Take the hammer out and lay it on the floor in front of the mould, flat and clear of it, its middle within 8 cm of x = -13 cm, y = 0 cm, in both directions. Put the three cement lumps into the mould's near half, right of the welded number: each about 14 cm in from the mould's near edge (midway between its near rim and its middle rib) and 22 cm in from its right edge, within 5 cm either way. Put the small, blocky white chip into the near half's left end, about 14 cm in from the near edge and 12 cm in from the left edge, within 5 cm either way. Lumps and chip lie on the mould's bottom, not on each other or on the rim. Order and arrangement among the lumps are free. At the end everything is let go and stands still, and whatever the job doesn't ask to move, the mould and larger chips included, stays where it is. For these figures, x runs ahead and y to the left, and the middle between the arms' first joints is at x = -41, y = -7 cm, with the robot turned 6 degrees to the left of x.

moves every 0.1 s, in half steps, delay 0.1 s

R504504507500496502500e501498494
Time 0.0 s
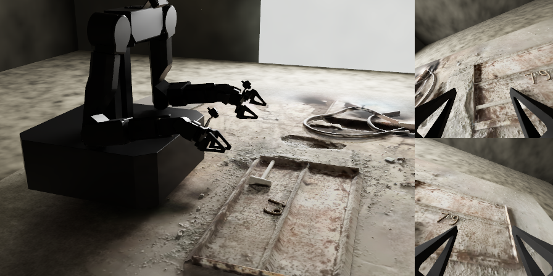C520 R516649627587537468477473407099e398643649 L556648736588537470458530414099e451644796

R519518525503486505500e510494478 L501496496
R531540549503474511500e520488451 L501496494
R538566563504462519500e533478426 L501498496
R531590569504454528500e539468409 L501498496
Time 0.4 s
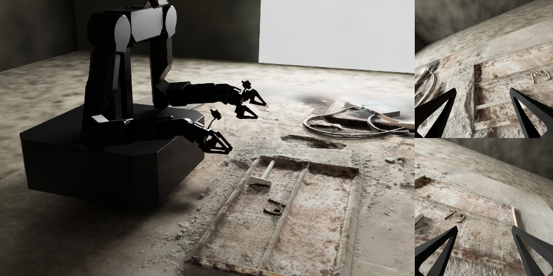C520 R520654634589542480490475404099e400642643 L556648736588537470458530414099e451644796

R509614558502452535500e543456397 L501496496
R478636538500454543500e542444393 L501498496
R446650503495458552500e541434393
R416652465493466556500e537426398
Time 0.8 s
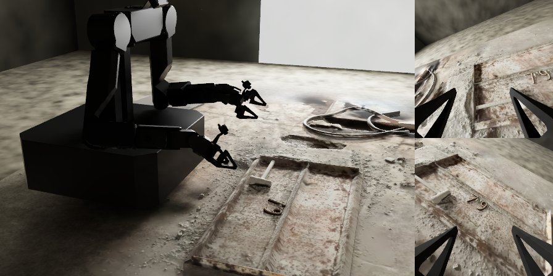C520 R519675647577562511528481406099e407633624 L556648736588537470458530414099e451644796

R393642423490476557500e534420403
R375624389488484557500e526416412
R370600367487494552500e520418425
R375572361487500546500e515426440
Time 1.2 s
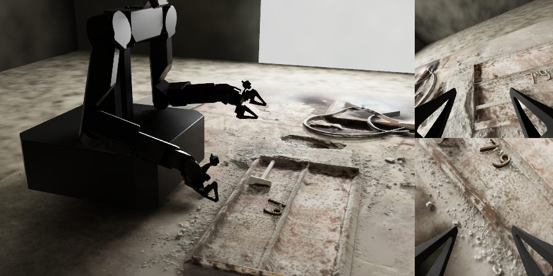C520 R498700635546586520549494413099e413618606 L556648736588537470458530414099e451644796

R390548370487502538500e509438453
R416528395489506528500e506452466
R450514434494504517500e505472481
R482504473497502505500e504488493
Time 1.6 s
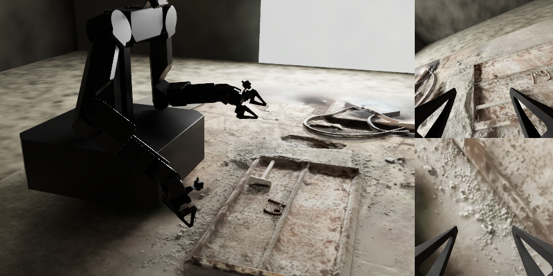C520 R478709613524596513548499412099e414607597 L556648736588537470458530414099e451644796

R500500492
R504498499
R505496497
R506496499
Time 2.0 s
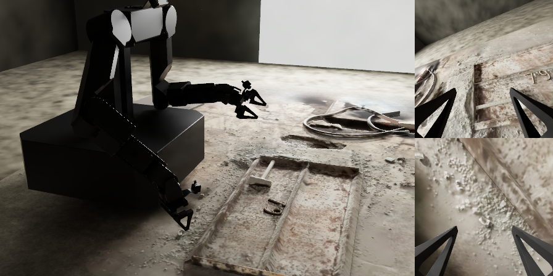C520 R476710611523597512548500412099e414606597 L556648736588537470458530414099e451644796

R506496499
R504496499
R504496499
R504496499
R505496497
R503498497
R503498497
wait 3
R502504499500514500460
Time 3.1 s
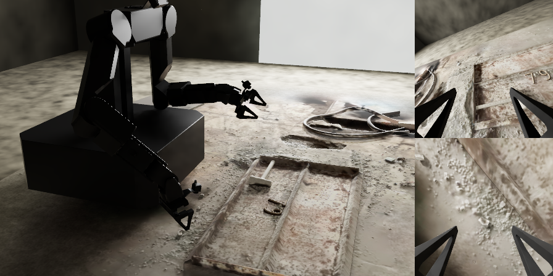C520 R476710611523597512548500412099e414606597 L556648736588537470458530414099e451644796

R502512499500528500460
R496520507502532500472
R488526516503534503492
R492528525506534501500
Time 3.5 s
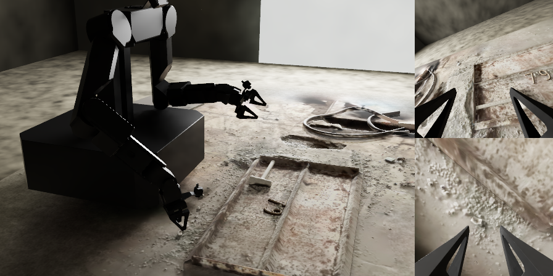C520 R477711606525597505529497404056e413607598 L556648736588537470458530414099e451644796

R498524526506532499500
R497522520504532501500
R497522520504534501500
R498516524504520499500
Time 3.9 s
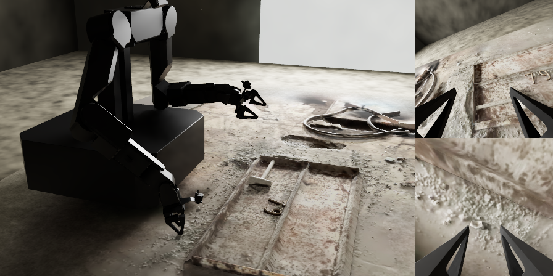C520 R476715606525597498504497400056e411612601 L556648736588537470458530414099e451644796

R498516526504506499500
R498516518502504500500
R498520516
R496520517
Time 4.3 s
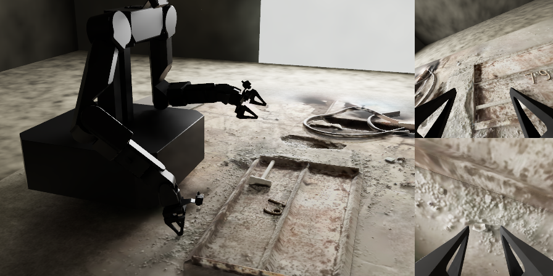C520 R477716608526597498498498400056e410614603 L556648736588537470458530414099e451644796

R492520508
R490516506
R494514509
R497512514
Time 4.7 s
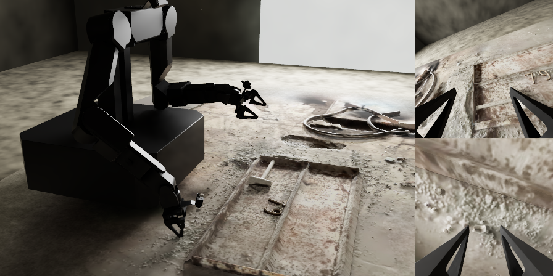C520 R477718608526597497496498400056e411615604 L556648736588537470458530414099e451644796

R497510514
R497508512
R496508509
R496508509
R496508509
R496508509
R496508509
R496508509
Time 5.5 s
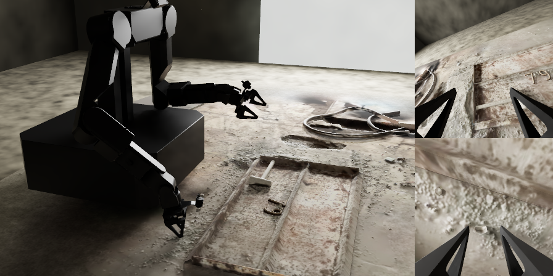C520 R477718609526597498496499400056e411616604 L556648736588537470458530414099e451644796

R494506507
R495504503
R496502501
hold
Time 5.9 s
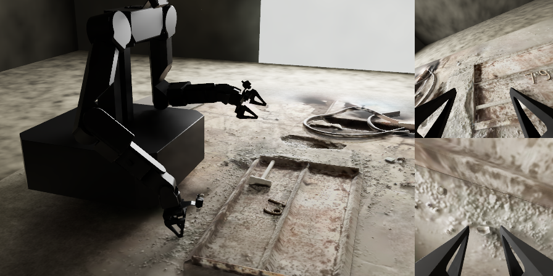C520 R477719610526597498497499400056e411616604 L556648736588537470458530414099e451644796

hold
hold
hold
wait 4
R502500500500502500460
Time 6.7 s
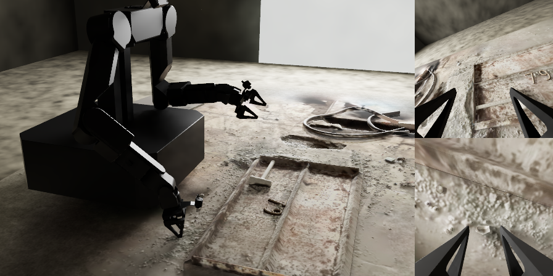C520 R476719610525597498497499400056e411616604 L556648736588537470458530414099e451644796

R500500500502502500460
R501500502502500499460
R500500500500500500475
R498502500500500500478
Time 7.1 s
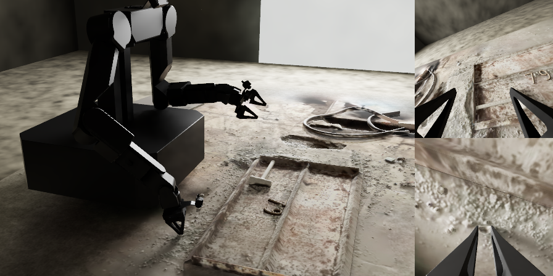C520 R476719610526597499497500400022e411616604 L556648736588537470458530414099e451644796

R498502501500500500478
R498502500500502500478
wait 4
R500478500
R500456500
R520428503501500494481
R537412501501502488500
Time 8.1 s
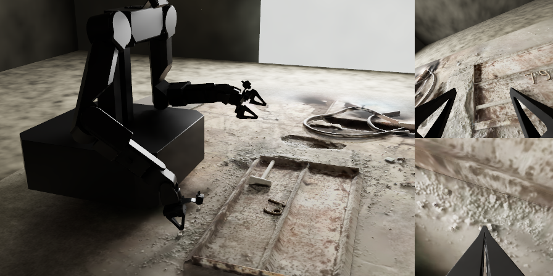C520 R477715610525597498495499400000e410615603 L556648736588537470458530414099e451644796

R567426502500502484500
R577450504501502486500
R584462500501502488500
R592472502499504487500
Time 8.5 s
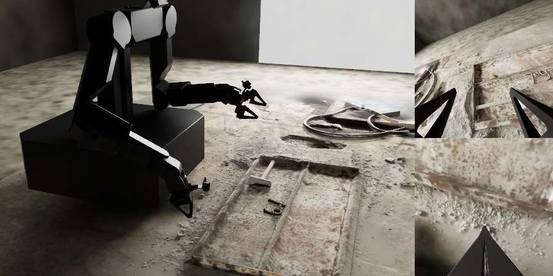C520 R486703610532595497494499400000e410612601 L556648736588537470458530414099e451644796

R588484495498504489500
R584492494498504489500
R552494488498504493500
R552498490499504494500
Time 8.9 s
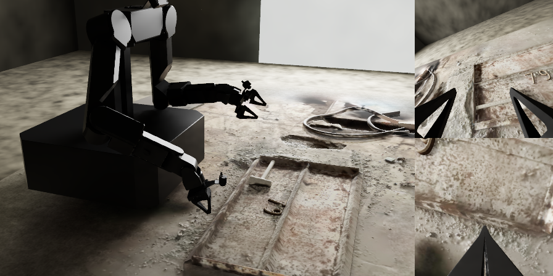C520 R502701611539592496492500400000e418615604 L556648736588537470458530414099e451644796

R564502489498504493500
R588502493498506489500
R593502498499504487500
R579516490498504491500
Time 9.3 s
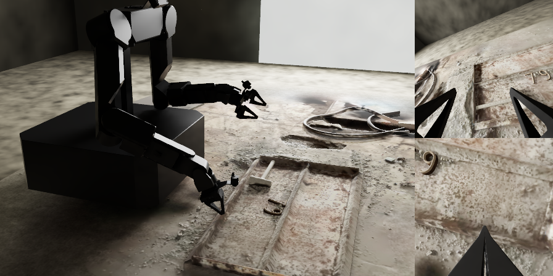C520 R514702611544590496489500401000e427617607 L556648736588537470458530414099e451644796

R567522486497506495500
R557528485497506495500
R548532489497504495500
R534534488497504497500
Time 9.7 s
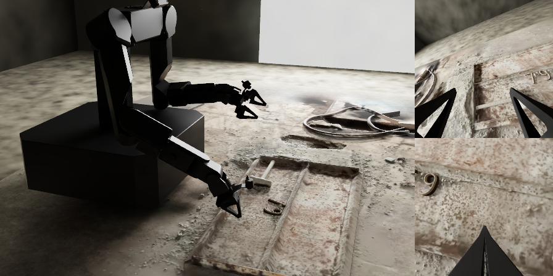C520 R528706611550586494487501401000e439620613 L556648736588537470458530414099e451644796

R518522486
R510518486
R510516486
R513518491
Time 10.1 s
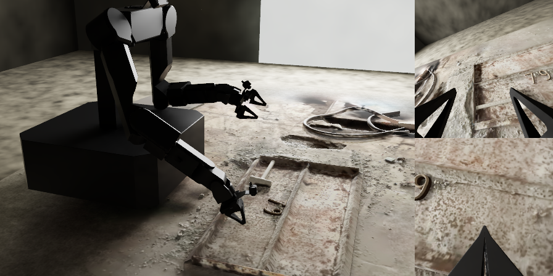C520 R530711611551586493486501401000e446621618 L556648736588537470458530414099e451644796

R512512495
R508508492
R507508489
R509504490
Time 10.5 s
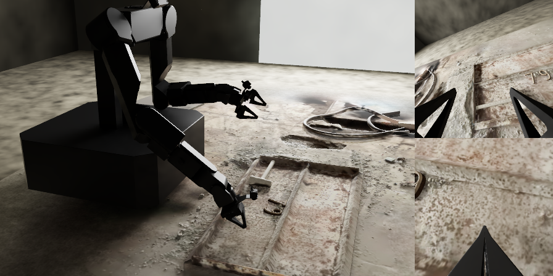C520 R531715611551586493486501401000e450621621 L556648736588537470458530414099e451644796

R508502492
R510498494
R510500494
R510500494
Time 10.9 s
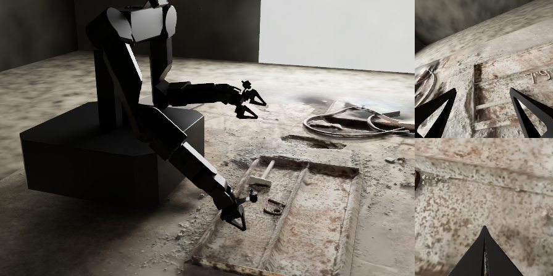C520 R531717610550586493485500401000e452621622 L556648736588537470458530414099e451644796

R512496495498500500537
R510492492498500500537
R510490494498498500528
R512490495498498500509
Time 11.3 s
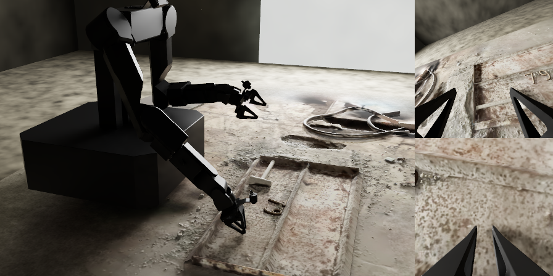C520 R531718611550586493485501401031e453621623 L556648736588537470458530414099e451644796

R512490495
R512490493
R512490493
R510490494
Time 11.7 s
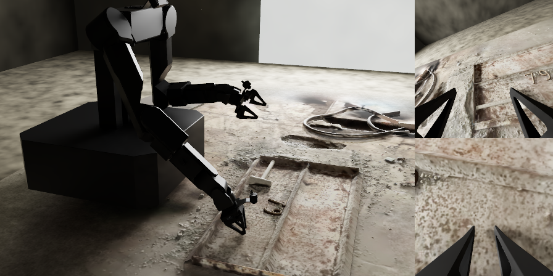C520 R531718610550586493486500401035e454620623 L556648736588537470458530414099e451644796

R512490495
R511490497
R512490495
R511490497
R511490497
R511490497
R512490495
R511490497
R509490496
R509494498
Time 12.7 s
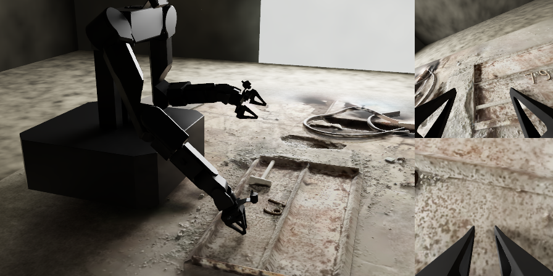C520 R531718610550586493486500401035e454620623 L556648736588537470458530414099e451644796

R505496495
R507494496
R507494498
R507492496
R509492498
R507494496
R507494496
R509494498
R509494498
R509492498
R509492498
R509492498
R507494496
R507494496
R505470497
R502450500
R494428525500482498512
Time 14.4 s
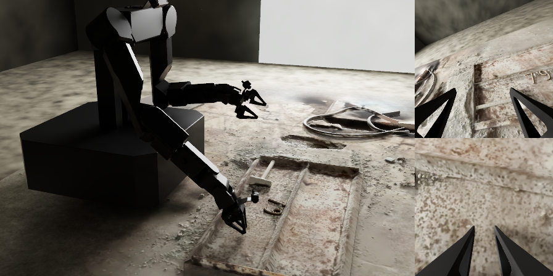C520 R531715610548587492486498401035e452620621 L556648736588537470458530414099e451644796

R473428537499472504512
R462444555499466504508
R459462566499466504500
R459478560501474504500
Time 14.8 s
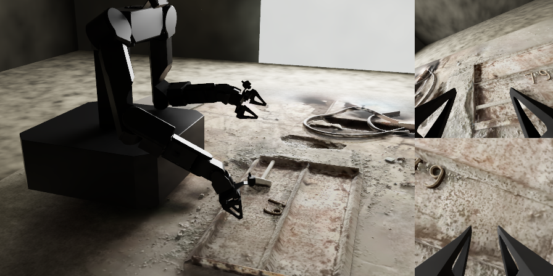C520 R526703615546589498502497400047e440618612 L556648736588537470458530414099e451644796

R452486560501474506500
R446490553498472508500
R451494550498474508500
R448498553498476508500
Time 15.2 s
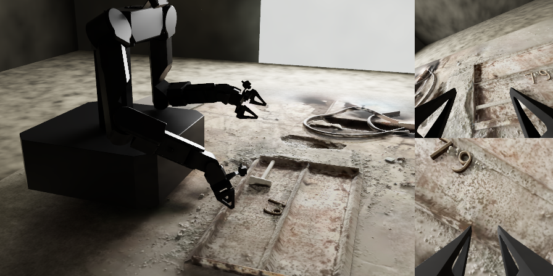C520 R518701626541591505520497402047e434616608 L556648736588537470458530414099e451644796

R447498559498474508500
R446500553500474508500
R446506551500474508500
R445506550496474509500
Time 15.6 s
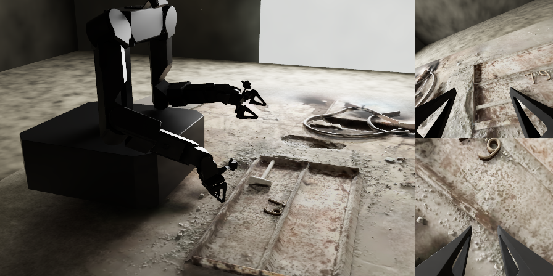C520 R510700637535593511536497407047e431616607 L556648736588537470458530414099e451644796

R445508548498476510500
R446514555500476510500
R447516547498476510500
R450516543500478508500
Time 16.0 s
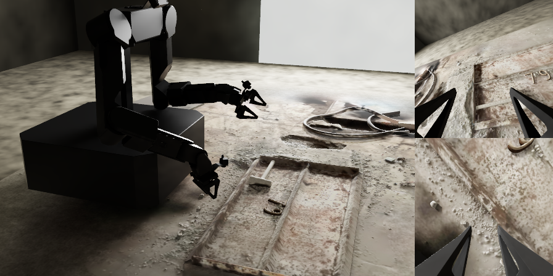C520 R501702646528595514552497414047e430616607 L556648736588537470458530414099e451644796

R458520537501482506500
R467524525499486506500
R474524522499488506500
R477520517499490506500
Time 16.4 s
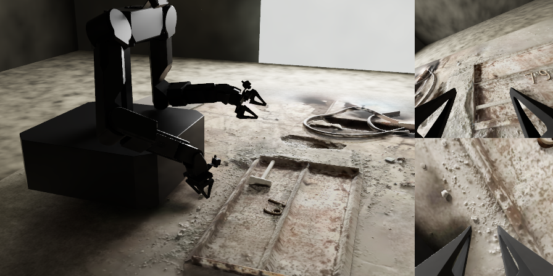C520 R495705652523596515562498421047e430617607 L556648736588537470458530414099e451644796

R484516517501494504500
R488516507
R491520502
R488524505
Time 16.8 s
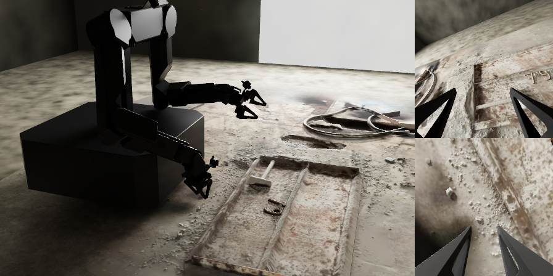C520 R494706654521596516565499424047e430617608 L556648736588537470458530414099e451644796

R486524507
R484524506
R487518503
R489512503
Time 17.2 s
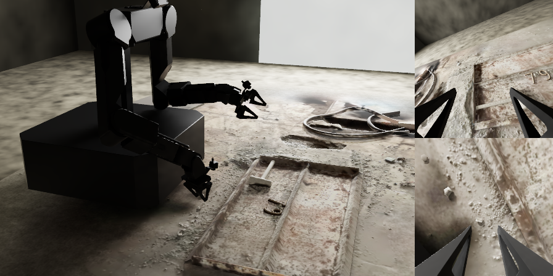C520 R493709655521596516565499424047e431619609 L556648736588537470458530414099e451644796

R491508504
R491508504
R491508504
R491508504
R491506502
R496504501
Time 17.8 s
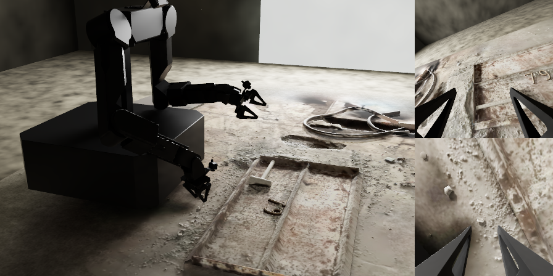C520 R492710655520597516565499424047e431619610 L556648736588537470458530414099e451644796

hold
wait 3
R497508503500502500500
R494516507500506500500
R492522508500508500500
